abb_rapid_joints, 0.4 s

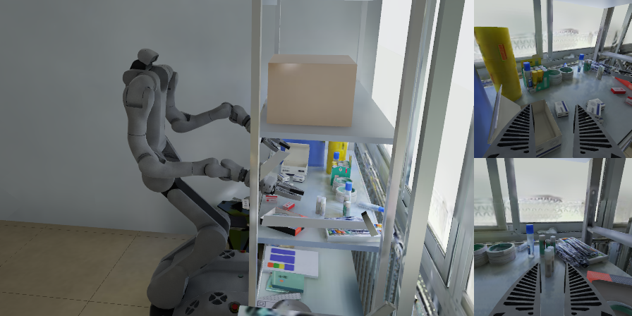R joints -91 -3 -10 -99 7 -13 -27, 423 -261 78, 94 -26 -21, -27 -96 0, 45. L joints 90 24 -6 -121 -11 45 -35, 359 163 137, 76 -51 -41, -56 -83 0, 78. Base. Camera 308 -1878 828, -9 94 -34, 100 9 0
T_ROB_R: MoveAbsJ [-90.7,-3.1,-10.0,-98.8,7.2,-13.0,-26.6], vmax, fine, tool0;
T_ROB_R: g_MoveTo 45.2;
T_ROB_L: MoveAbsJ [90.5,23.6,-6.2,-120.7,-11.3,45.1,-35.2], vmax, fine, tool0;
T_ROB_L: g_MoveTo 77.9;
Set_base [0.0,0.0,0.0];

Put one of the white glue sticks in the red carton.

T_ROB_R: MoveAbsJ [-89.6,-2.7,-11.0,-95.9,6.2,-10.1,-26.5], vmax, fine, tool0;
T_ROB_R: g_MoveTo 46.4;
T_ROB_L: g_MoveTo 79.8;
Set_base [-0.1,-0.1,0.0];
